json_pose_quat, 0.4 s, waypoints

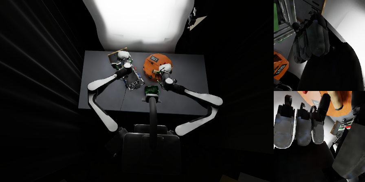R 442 -153 163, 2 15 -99, -100 3 -1, 42, tips 30 108 75, 33 41 82, 25 75 10, 40 75 -2, 55 74 -17. L 564 184 126, 14 -34 -93, 96 28 4, 79, tips 29 -128 72, 32 -23 77, 16 -73 11, 30 -72 -4, 44 -72 -18. Camera -34 59 1192, 31 0 -95, 5 -100 2
{"right": {"position": [0.442, -0.153, 0.163], "rotation": [0.057, -0.695, 0.715, 0.047], "gripper": 0.042, "thumb": [0.030, 0.108, 0.075], "index": [0.033, 0.041, 0.082], "middle": [0.025, 0.075, 0.010], "ring": [0.040, 0.075, -0.002], "little": [0.055, 0.074, -0.017]}, "left": {"position": [0.564, 0.184, 0.126], "rotation": [0.160, 0.592, 0.784, -0.094], "gripper": 0.079, "thumb": [0.029, -0.128, 0.072], "index": [0.032, -0.023, 0.077], "middle": [0.016, -0.073, 0.011], "ring": [0.030, -0.072, -0.004], "little": [0.044, -0.072, -0.018]}}

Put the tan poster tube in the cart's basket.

{"right": {"position": [0.480, -0.166, 0.144], "rotation": [0.067, -0.620, 0.780, 0.049], "gripper": 0.038}, "left": {"rotation": [0.160, 0.592, 0.785, -0.095], "gripper": 0.084, "thumb": [0.029, -0.127, 0.072]}}
